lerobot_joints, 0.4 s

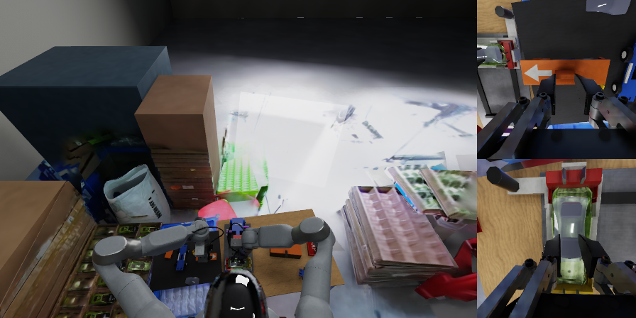R joints 25 69 -97 90 63 -36 -23, 389 3 106, -7 21 -97, 100 1 -7, 24. L joints -31 -41 82 -110 15 -26 69, 391 182 220, 0 1 -100, -4 100 1, 26. Camera -68 -8 1436, 71 1 -71, 1 -100 0
{"right_j1.pos": 24.8, "right_j2.pos": 69.5, "right_j3.pos": -96.6, "right_j4.pos": 89.6, "right_j5.pos": 62.7, "right_j6.pos": -36.4, "right_j7.pos": -22.7, "right_grip.pos": 24, "left_j1.pos": -30.5, "left_j2.pos": -41.5, "left_j3.pos": 82.3, "left_j4.pos": -110.0, "left_j5.pos": 14.7, "left_j6.pos": -26.4, "left_j7.pos": 68.8, "left_grip.pos": 26}

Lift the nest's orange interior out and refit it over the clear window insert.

{"right_j1.pos": 27.1, "right_j2.pos": 72.6, "right_j3.pos": -102.0, "right_j4.pos": 88.5, "right_j5.pos": 66.9, "right_j6.pos": -32.6, "right_j7.pos": -20.4, "right_grip.pos": 14, "left_j1.pos": -30.5, "left_j2.pos": -41.5, "left_j3.pos": 82.3, "left_j4.pos": -110.0, "left_j5.pos": 14.7, "left_j6.pos": -26.4, "left_j7.pos": 68.8, "left_grip.pos": 16}
